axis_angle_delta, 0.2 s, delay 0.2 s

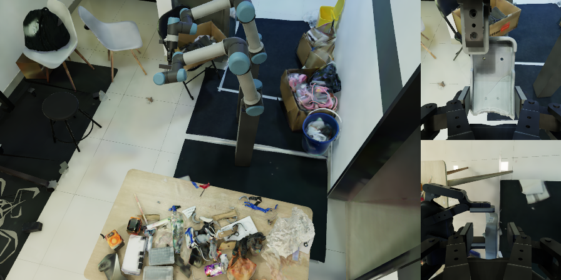R 575 185 349, 6 64 -77, -8 -76 -64, 40. L 566 238 302, -8 -76 -64, -99 10 1, 47. Camera 169 1807 1887, 5 -55 -83, -100 -8 0

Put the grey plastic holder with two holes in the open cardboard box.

right position: 0.1 0.8 -1.2; rotation: -0.37 0.89 -0.26 0.2; gripper: 4.0
left position: 0.0 0.0 0.0; rotation: -0.47 0.88 0.01 0.1; gripper: 0.7
